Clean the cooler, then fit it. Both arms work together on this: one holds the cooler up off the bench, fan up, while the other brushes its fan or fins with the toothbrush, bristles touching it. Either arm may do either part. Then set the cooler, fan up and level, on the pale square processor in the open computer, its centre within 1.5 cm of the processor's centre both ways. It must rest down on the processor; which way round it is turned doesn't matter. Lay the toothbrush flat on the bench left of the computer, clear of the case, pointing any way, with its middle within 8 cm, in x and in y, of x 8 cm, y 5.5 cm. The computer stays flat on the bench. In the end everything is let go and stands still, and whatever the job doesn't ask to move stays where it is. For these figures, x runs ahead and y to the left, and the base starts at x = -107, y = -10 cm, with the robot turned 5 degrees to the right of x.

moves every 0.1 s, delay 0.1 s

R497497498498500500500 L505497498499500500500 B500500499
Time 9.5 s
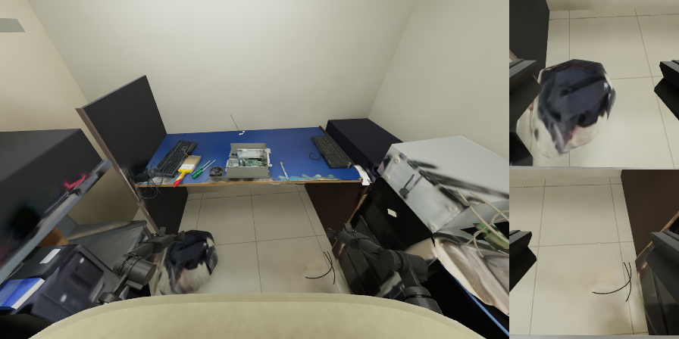C539 R603700373500568573600498502078e607643240 L398702371500569572600499502079e395643237 E500539

R493493496496500500500 L509495497497500500500
R487485492492501501500 L519489494495501500500
R483480488489502501500 L527484491493501500500
R477471484485502501500 L537479487490501500500
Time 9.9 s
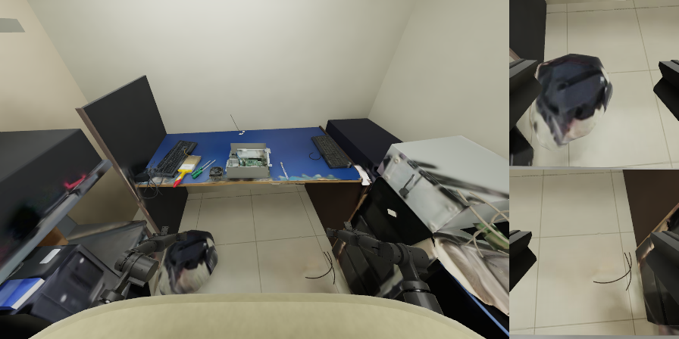C539 R600695370501576565600499501078e603642246 L405699367500574567600500500079e398643241 E500539

R474466481482502501500 L543474485488501501500
R472462482482502501500 L545472485488502501500
R471462481481502501500 L546471486488502500500e520493539
R471462481481502501500 L546471485487501500500e517490543
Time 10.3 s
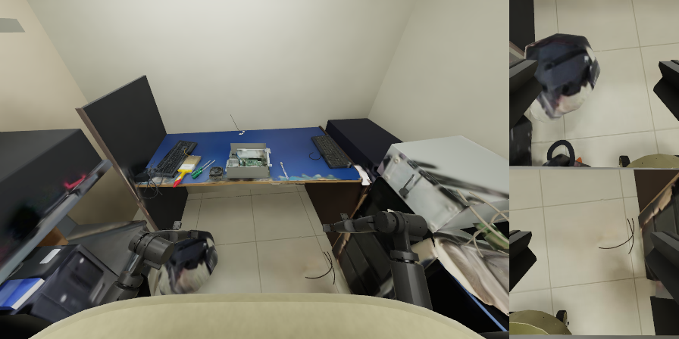C539 R592682362502589545600499497078e595638262 L422689361501584554600501498079e408642250 E500539

R472462482482502501500 L545471485488502501500
R475467484485501501500e489472545 L546471486488502501500
R478472487487501501500e492475536 L546471485488501501500e525478544
R485481491491500501500 L546470485488501500500e521475544
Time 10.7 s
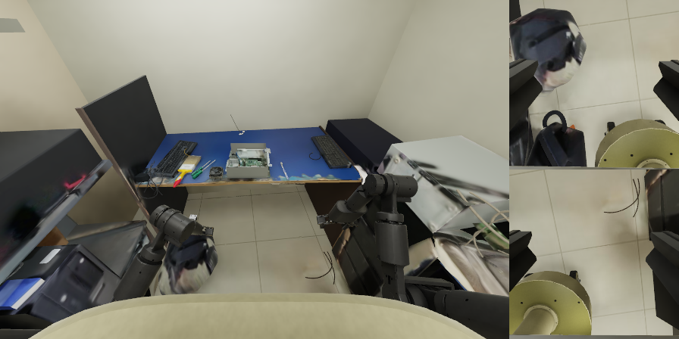C539 R582668355502598521600499493078e588628282 L441678355502593538600500495079e419636267 E500539

R489487495495500501500 L543471485488503501500
R494495497 L539474488490502500500
R496499500 L534478489491501500500
R497500500 L523485492494500501500e505481523
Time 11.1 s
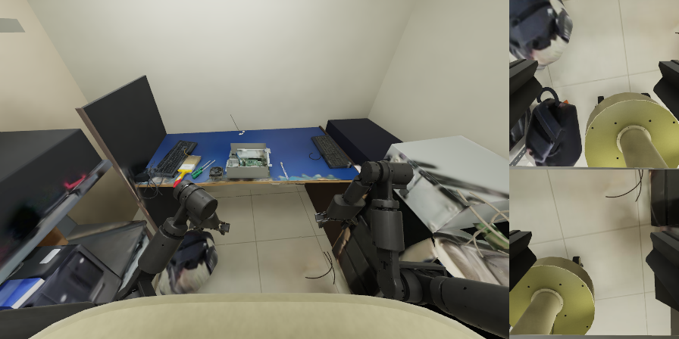C539 R579664352502599514600499492078e587624288 L460666348502598520600500492079e428625282 E500539

R497500500 L514489496497501501500e498487518
R497500500 L506495499
R497500500 L501498501
hold
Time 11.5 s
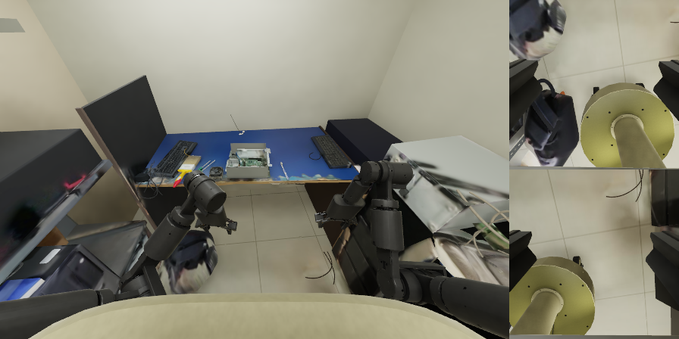C539 R578664352502599514600499492078e587624288 L464663347502598517599500490079e430620287 E500539

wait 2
B505499501
B510499502
B515499503
B518498503
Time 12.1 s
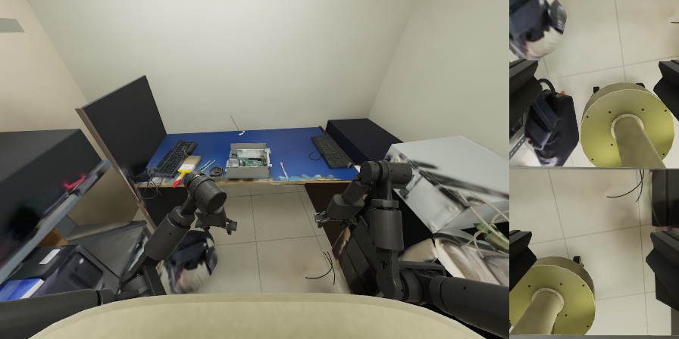C539 R578664353501599514600500492078e587623288 L464663348502598517600500490079e430620287 E500539

B519498503
B519498503
B519498504
B519498504
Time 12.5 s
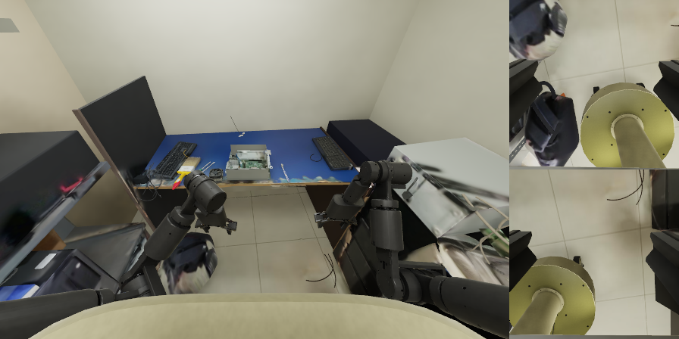C539 R579663354501599514600500492078e588623290 L465663349502598517600500490079e431620289 E500539

B519498504
B519498504
B519498504
B518498504
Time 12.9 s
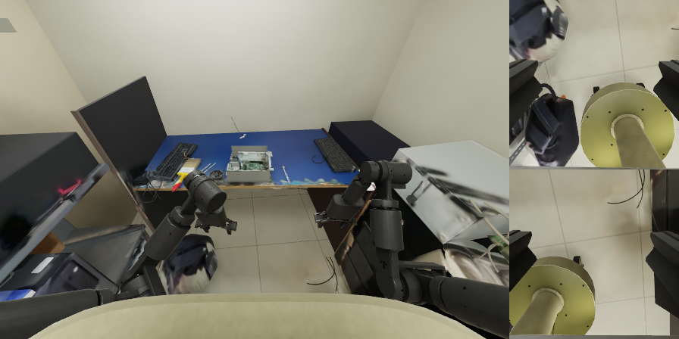C539 R579657355501599514600500493078e587616291 L465657350502598517600500490079e430613290 E500539

B518498504
B518498504
B519498504
B519498503
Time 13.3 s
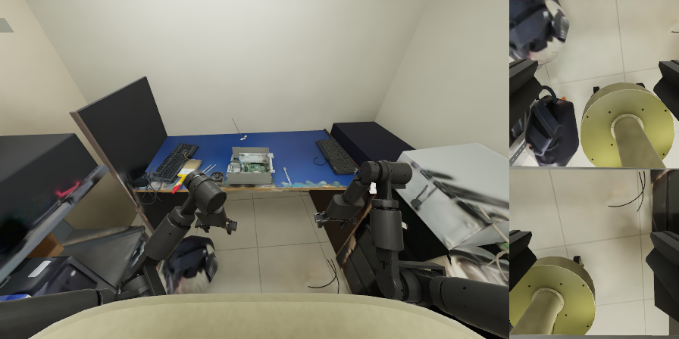C539 R577662353501599514600500493078e586622288 L463662347502598517600500491079e429619287 E500539

B519498503
B519498504
B519498504
B519498504
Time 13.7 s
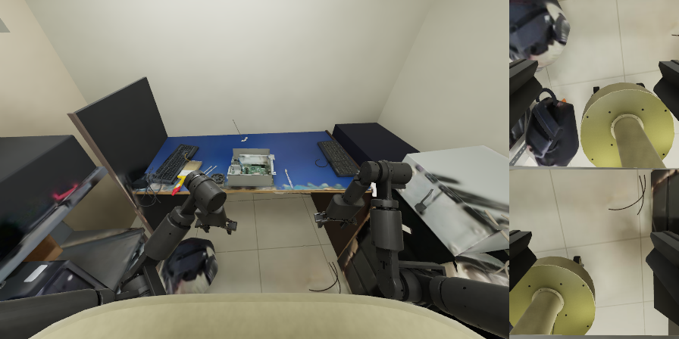C538 R579658358501599514600500493078e588618294 L464658352502598517600500491079e431615292 E500539

B519498504
B519498504
B519498504
B519498504
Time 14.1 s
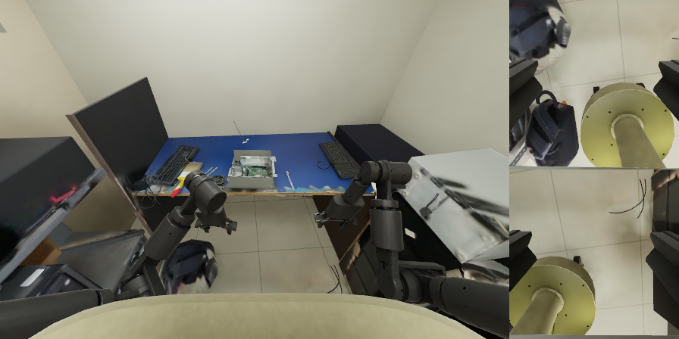C539 R576663348502599514600500492078e584622283 L462663343502598517599500490079e427619283 E500539

B519498504
B518498504
B518498504
B518498504
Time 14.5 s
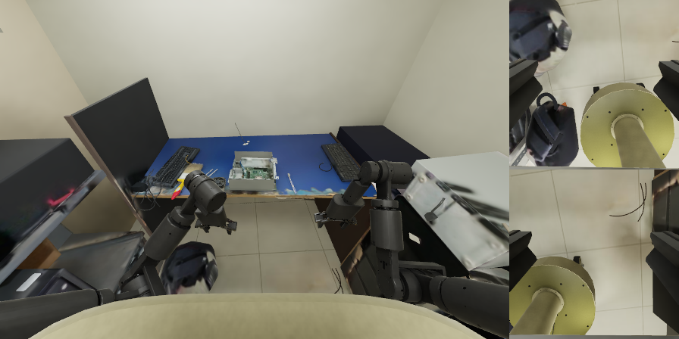C539 R577663354501599514600500493078e585623290 L463663349502598517600500491079e428619289 E500539

B519498503
B519498504
B519498504
B519498504
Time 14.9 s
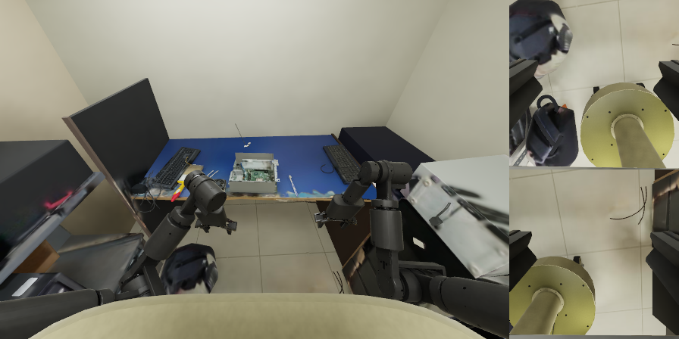C539 R576662355501599514600500493078e585622291 L462662349502598517600500491079e428619289 E500539

B519498504
B519498504
B519498504
B519498504
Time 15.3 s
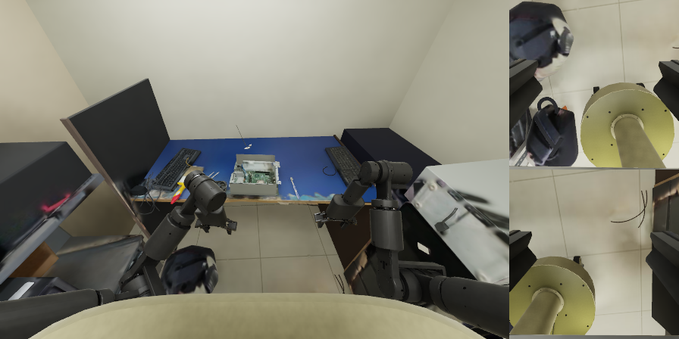C539 R578662355501599514600500493078e586622291 L463662350502598517600500491079e429619290 E500539

B518498504
B518498504
B518498504
B519498503
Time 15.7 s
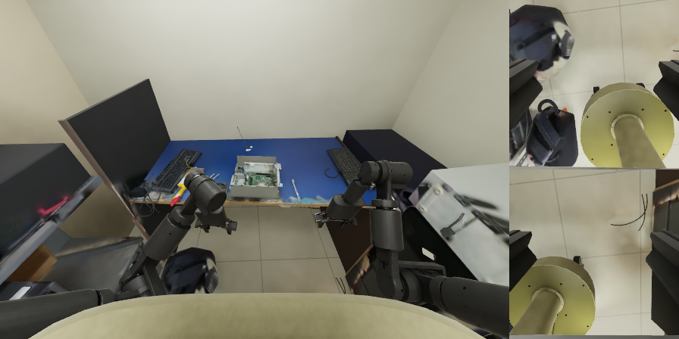C539 R577662354502599514600500492078e585622290 L463662349502598517599500490079e428619290 E500539

B519498503
B519498504
B519498504
B519498504
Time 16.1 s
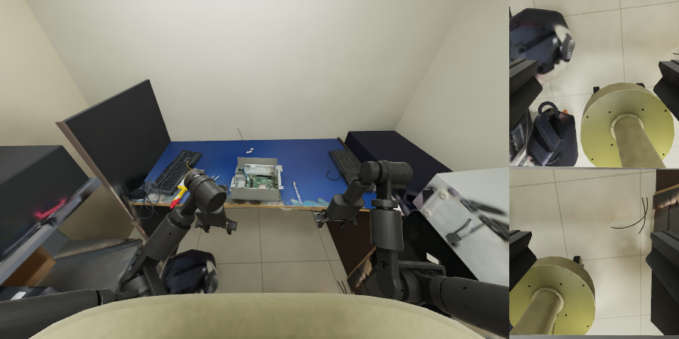C539 R577663353501599514600500493078e586623289 L463663347502598517600500491079e429620287 E500539

B519498504
B519498504
B519498504
B519498504
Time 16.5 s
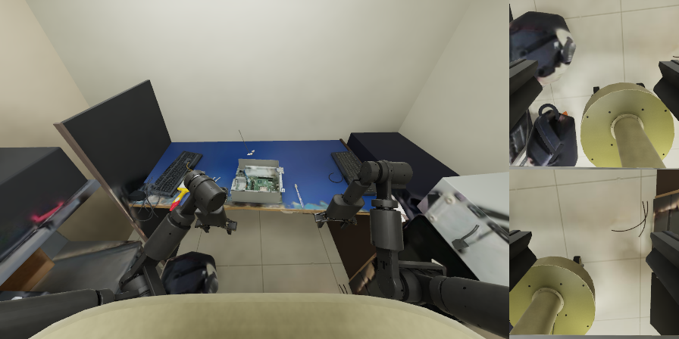C539 R578661353501599514600500493078e587620288 L464660346502598517600500491079e430617286 E500539

B519498504
B519498504
B518498504
B518498504
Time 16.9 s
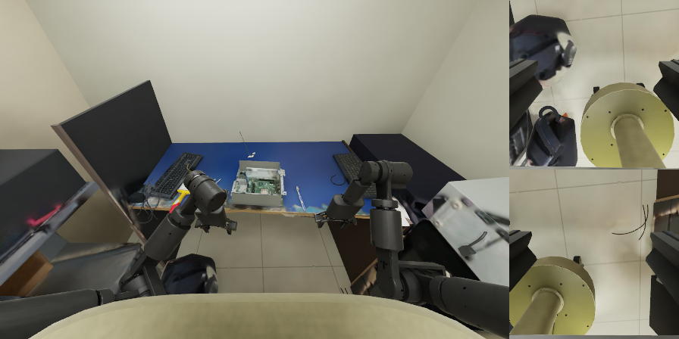C540 R579663356501599514600500493078e588623292 L465663350502598517600500491079e431620290 E500539

B518498504
B519498503
B519498504
B519498504
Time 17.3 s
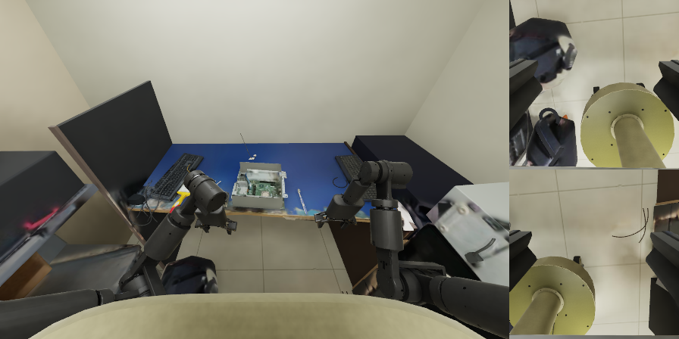C538 R580660353501599514600500493078e588620289 L466660347502598517600500491079e431617287 E500539

B519498504
B519498504
B519499504
B519499504
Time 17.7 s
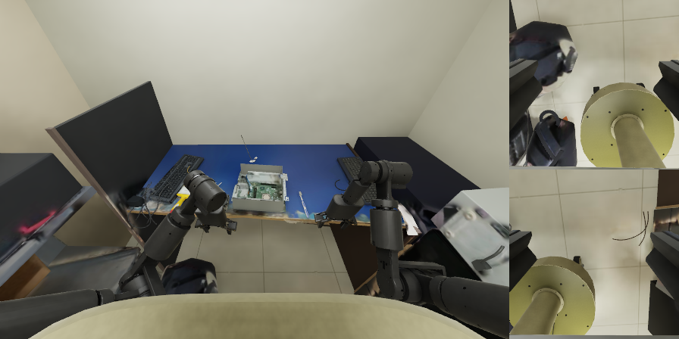C538 R577659353502599514600500490078e584619288 L463659350502598517599500488079e427616291 E500539

B519499504
B519499504
B519499504
B518499504
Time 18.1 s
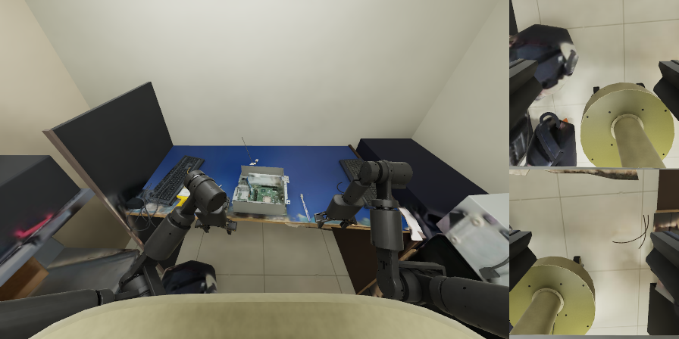C539 R579663353501599514600500492078e588623289 L465663348502598517600500490079e431620288 E500539

B518499504
B518499504
B519499503
B519499503
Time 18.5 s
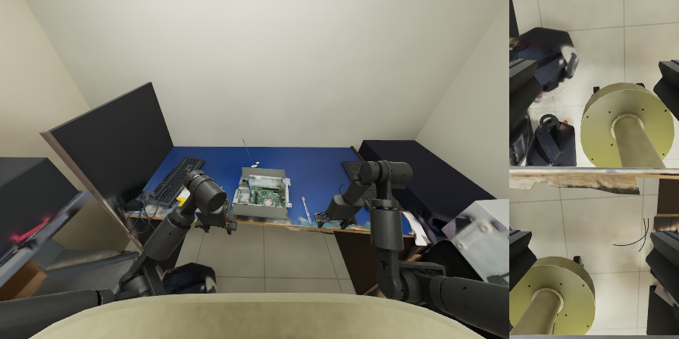C539 R579661354501599514600500493078e588621289 L465661348502598517600500491079e431618287 E500539

B519499504
B519499504
B519500504
B519500504
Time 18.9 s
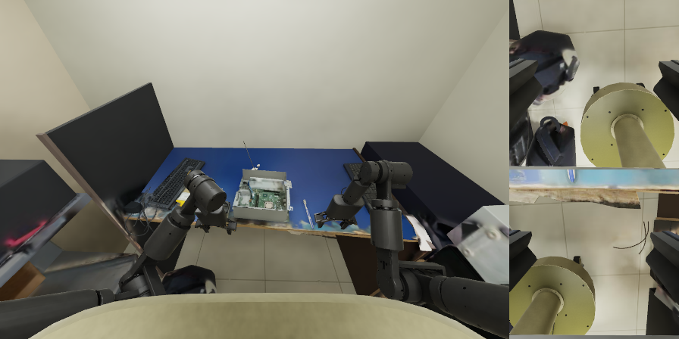C540 R577664354501599514600500494078e586624290 L463664347502598517600500492079e429621287 E500539

B519500504
B519499504
B519499504
B519499504
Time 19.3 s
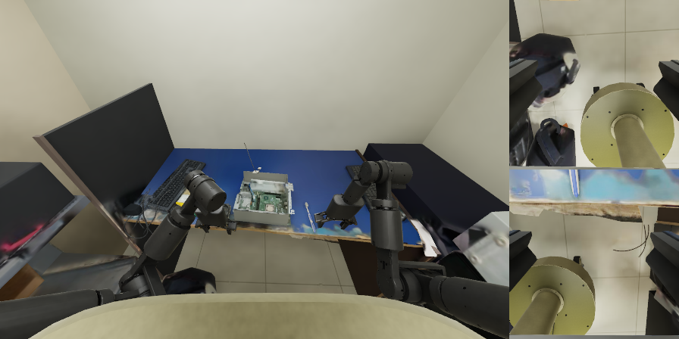C539 R577664354501599514600500492078e585623290 L463663349502598517600500490079e429620289 E500539

B519499504
B519499504
B519499504
B519499504
